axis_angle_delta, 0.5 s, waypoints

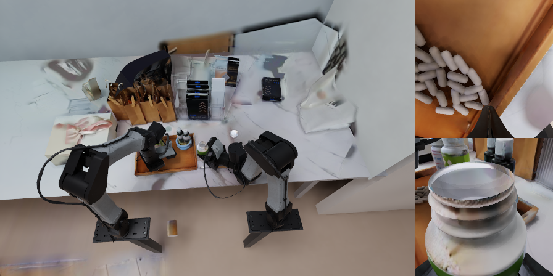R 299 -32 66, 53 81 -25, 84 -55 -1, 48. L 247 180 43, -1 1 -100, -87 -50 0, 0. Camera -174 -28 923, 54 -3 -84, -6 -100 0

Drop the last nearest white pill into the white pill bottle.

right position: 0.0 0.0 0.0; gripper: 3.7
left position: 0.4 0.3 -0.8; rotation: 0.80 0.60 -0.01 0.3
